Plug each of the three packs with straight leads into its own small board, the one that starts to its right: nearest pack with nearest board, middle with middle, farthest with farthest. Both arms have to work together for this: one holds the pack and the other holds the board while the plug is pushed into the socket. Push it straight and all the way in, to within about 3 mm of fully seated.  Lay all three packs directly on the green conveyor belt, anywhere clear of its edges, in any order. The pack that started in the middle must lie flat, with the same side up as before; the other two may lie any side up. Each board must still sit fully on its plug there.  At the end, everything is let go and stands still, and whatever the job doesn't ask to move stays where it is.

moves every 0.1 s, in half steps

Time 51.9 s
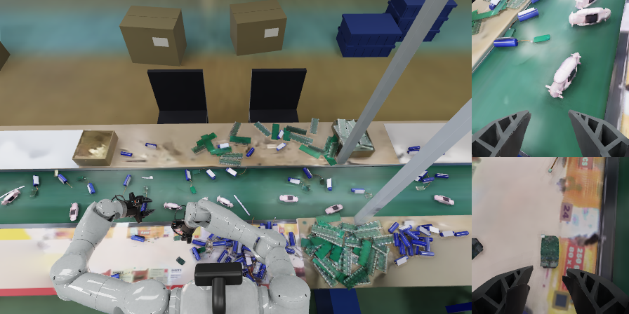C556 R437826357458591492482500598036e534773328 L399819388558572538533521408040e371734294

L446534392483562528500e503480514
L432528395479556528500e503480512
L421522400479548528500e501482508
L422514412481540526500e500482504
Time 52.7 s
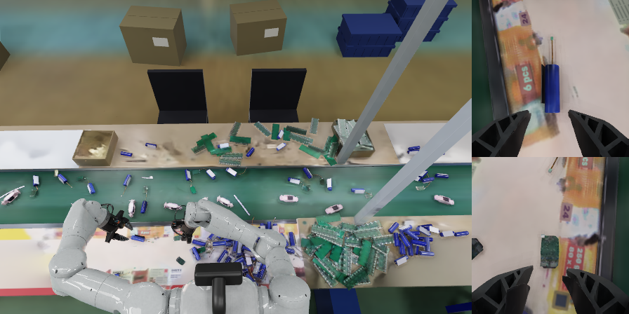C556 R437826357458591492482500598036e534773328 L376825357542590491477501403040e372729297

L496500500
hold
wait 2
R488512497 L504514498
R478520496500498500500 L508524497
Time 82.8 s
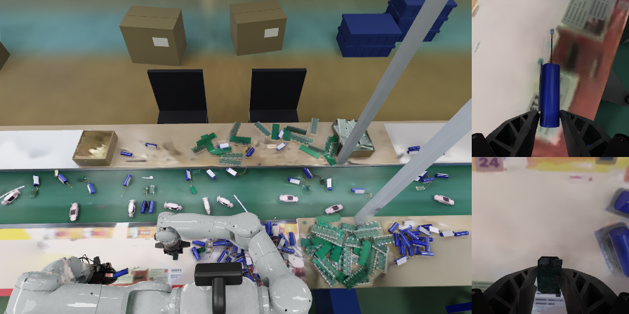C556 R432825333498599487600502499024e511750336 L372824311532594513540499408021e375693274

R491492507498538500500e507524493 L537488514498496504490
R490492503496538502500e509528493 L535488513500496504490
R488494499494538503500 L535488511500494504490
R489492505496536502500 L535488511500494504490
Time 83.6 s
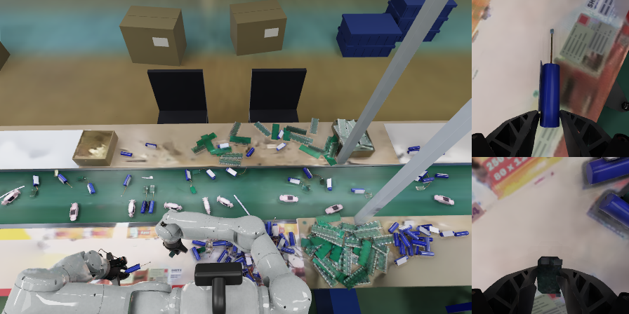C556 R429824336490599487584502445024e514755335 L385821315525596513546500411021e379686274

R489492505498538502500 L535488513498496504490
R491492505496538502500 L535488513498496504490
R494492503498520502500 L523490510
R494492503498518500500 L519492508502498502490
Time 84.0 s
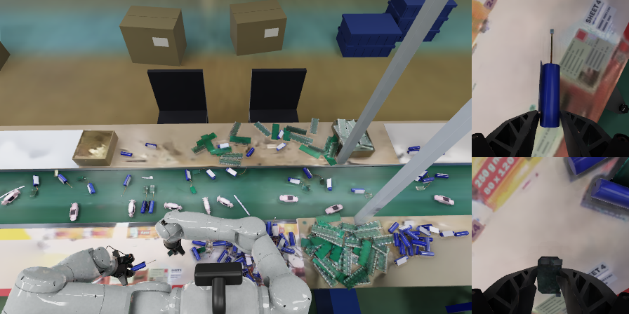C556 R428823337487598488570500429024e515757334 L390819316522597512549499413021e380684274

R491492505498524500500 L517492508500496504490
R492494503498522502500 L523492508
R494496501500512502500 L513494507
R496494502500510502500 L510494505502498500490
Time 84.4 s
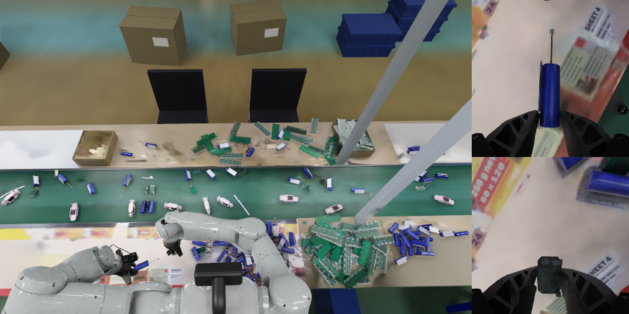C556 R428823337486598489560500420024e516758334 L394818317521597512550500413021e381683274

R496494504500512502500 L510494505500496502490
R496494504500512502500 L512496505
R496494502498512500500 L509496507
R494494501498510500500 L510496505502498502490
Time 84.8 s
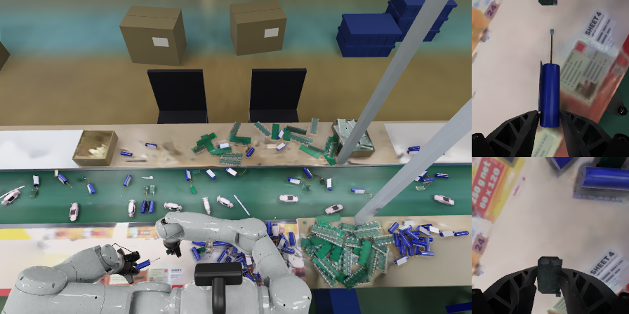C556 R427822338485598490553500415024e516758333 L395818318520597512551500414021e381683274

R494494503500510502500 L510496503
R496494502500510502500e501510494 L510494503
R498494502 L504496504
R496496498 L500498504
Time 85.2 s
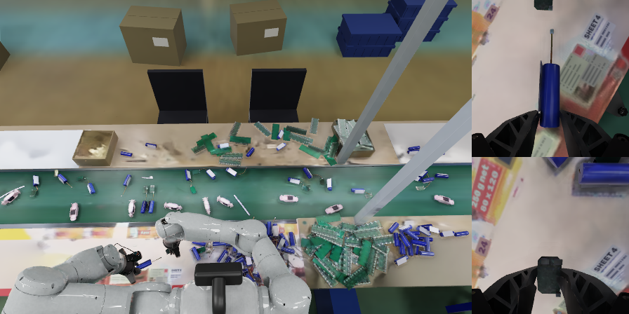C556 R427822338484598491549500413024e516760333 L397817318519597512551500414021e381682274

R498496500 L500498504
R498496500
R498496500
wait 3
L506498505
L513496507500496500490
L519496510
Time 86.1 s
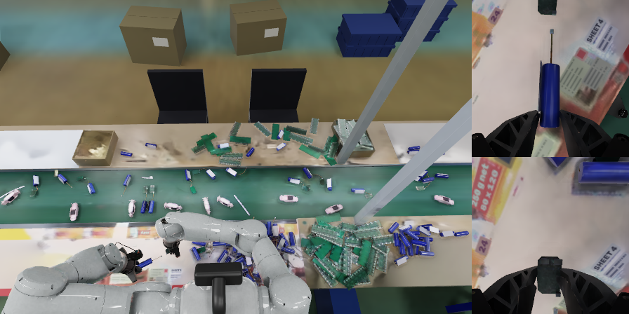C556 R427822338483598491549500413024e516760333 L398816319518598512553501415021e381683273

L519500510
L519502510
L519502508
L515500508
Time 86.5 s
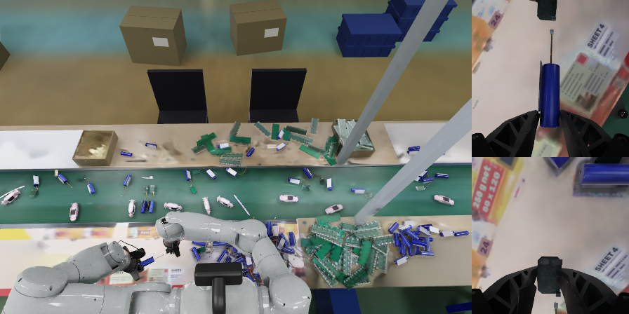C556 R427822339484598491548500412024e516760333 L399817320517598512553501416021e381683274

L518500506
R498498496 L519502508
R498498496 L521502508
R497498494 L521500508
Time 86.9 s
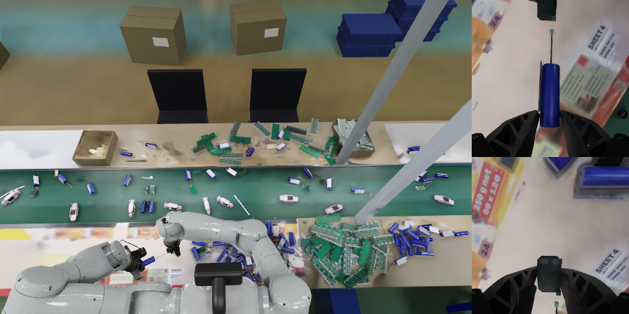C556 R427822339484598491548500412024e516760333 L400817321517598512554501416021e380684274

R497498494 L518500506
R497496494 L516500506
R497496494 L512500503
R497498494 L508498501
R497498494 L508498501
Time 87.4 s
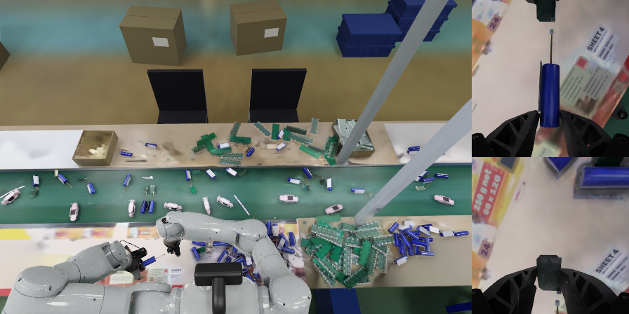C556 R427822339484598491548500412024e516760333 L401817321517598512554501416021e380684274

R495498493 L508498503
R497498494 L508500503
R497498494 L508500503
R497498494 L508500503
R496498496 L508498503
R496498496 L508498503
R496498496 L508500503
R496498496 L510500505
R496498496 L510500503
R496498496 L510500503
R496498496 L510500503
R496498496 L510500503
R496498496 L502498500
R498498496 L496498496
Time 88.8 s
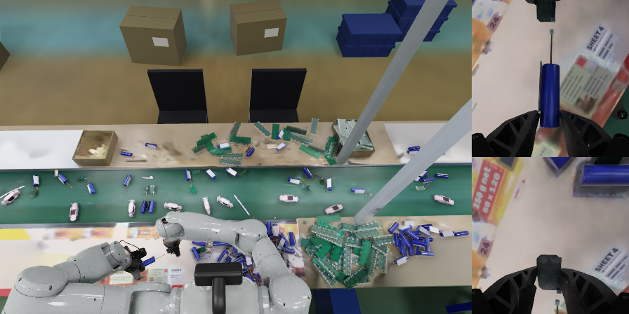C556 R427822338484598491548500413024e516760333 L400817320518598512553501415021e381684274

L493498493
L494500497
R502502502496500498500 L494500497504502502490
R502502502494500495500 L492502497508502503490
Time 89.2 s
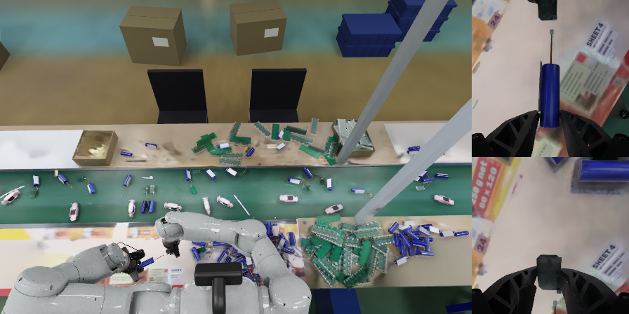C556 R426822337484598489549498413024e515759333 L399817320518597514553503415021e381683273

R502502504493500493500 L494502495510502503490
R502500504494500495500 L495502493508502503490
R501502506492500495500 L497502494518504506490
R503502506491500493500 L497504494529506509490
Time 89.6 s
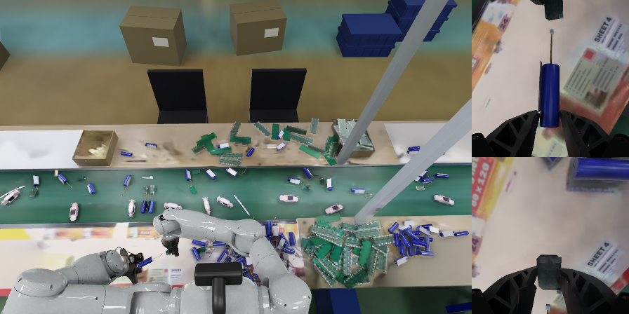C556 R426822337488598483550491414024e512758332 L397817320514596526549516415021e382681272

R503502510495502493500 L501506488516502504490
R503500510 L503504486
R503500508
R503502506
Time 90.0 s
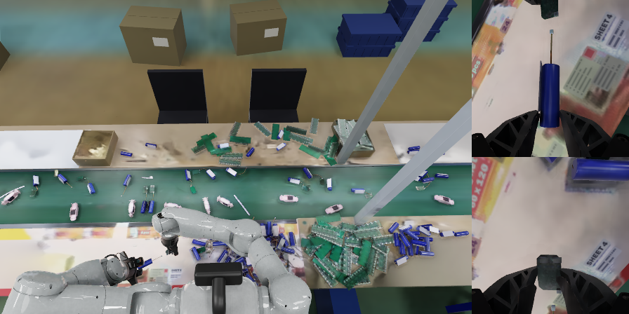C556 R426822337489598481549489414024e511757332 L397817319513595530549520415021e382681271

R503502506
R503502506
R503502506
R502500504
hold
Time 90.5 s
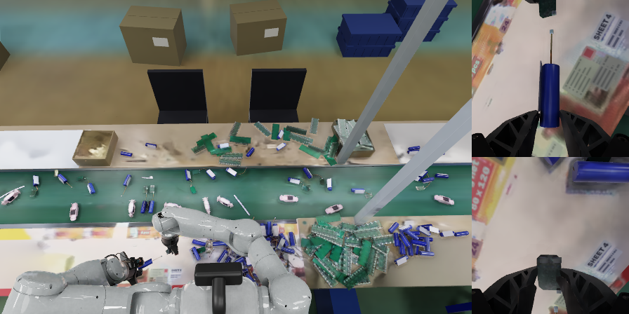C556 R426822338489598481549489414024e511757332 L398817319513595529549520415021e382681271

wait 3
L506504497502496498490
L511508493505490494490
L515508493505490492490
L514506497503494494490
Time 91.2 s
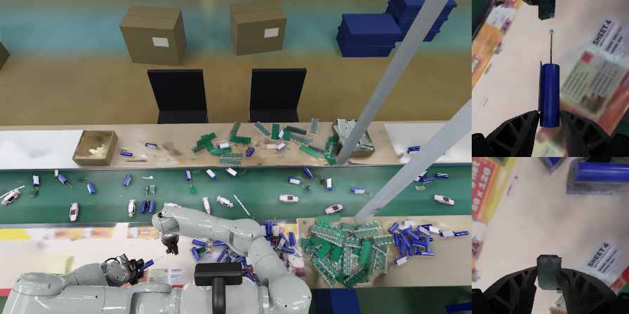C556 R426822338489598481549489414024e511757332 L399818318515593532554520418021e382682271

L514504503
L513502507
L513500511
L513500513
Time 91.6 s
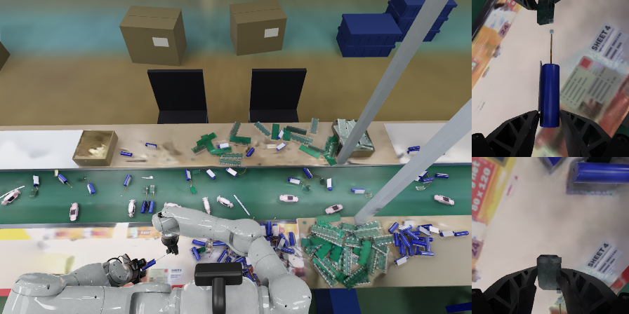C556 R427822338490598481549489414024e511757332 L401819318515593532555519419021e381683271

L511500509
L513500509
L515500510
L517500510
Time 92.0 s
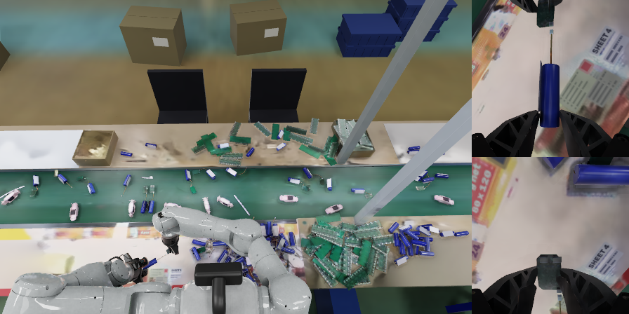C556 R427822338490598482549489413024e511756332 L402819319515594532555519419021e380684271

L511498507
L511498507
L506498505
L500498502
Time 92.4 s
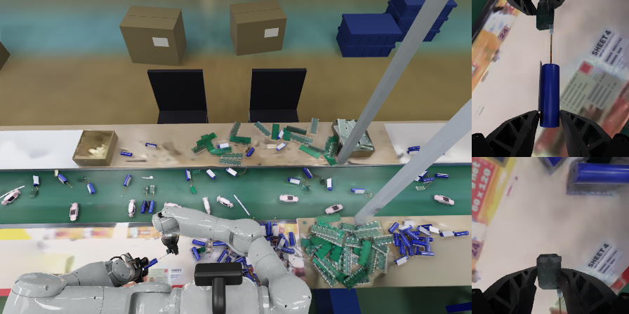C556 R427822338490598481549489414024e511756332 L403819319515593532555519419021e380684271

hold
hold
L502500504
L502500504
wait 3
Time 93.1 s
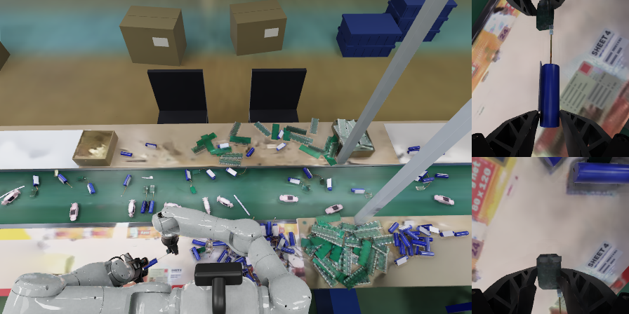C556 R426822338490598481549489414024e511756332 L403819319515593532555519419021e380684271

R502502500500500500514
R502502500500500500513
R502500500500500500508
R502502502
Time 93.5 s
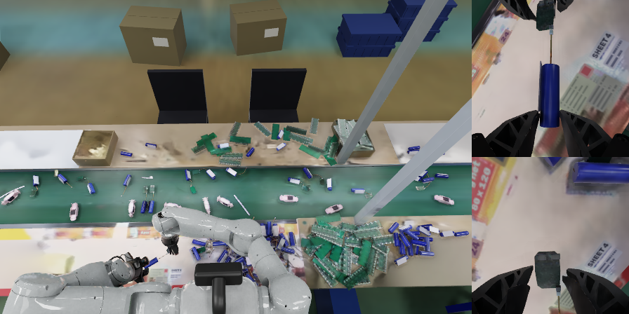C556 R426822338489598481549489414036e511756332 L403819320516593533555520419021e380684271

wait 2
R504480504
R505458509
R527448511 L498496500
R549452511 L500492500
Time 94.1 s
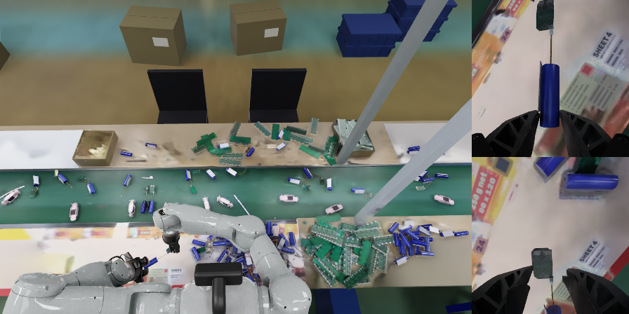C556 R430815338489597480549488414036e514753335 L403819320515593533555520419021e380684271

R557460512 L500490498
R539474508 L502494498
R532478505 L502494498
R530480501 L502494498
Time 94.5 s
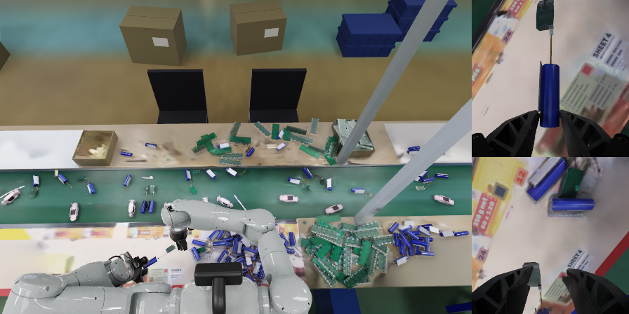C556 R438809339489598481549488414036e523750340 L403817320515593533555520419021e381683270

R529480507 L502494498
R526484505 L502496498
R522486504 L502496498
R516490502 L502498498
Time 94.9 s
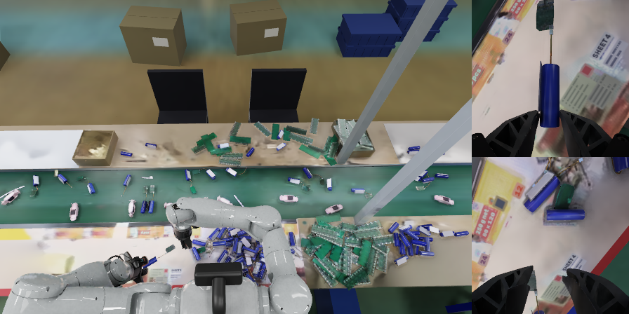C556 R442806340489598481549489414036e528747342 L403816320515593533555520419021e382682270

R512492501 L502498498
R512494499
R512494501 L502498498
R510494501
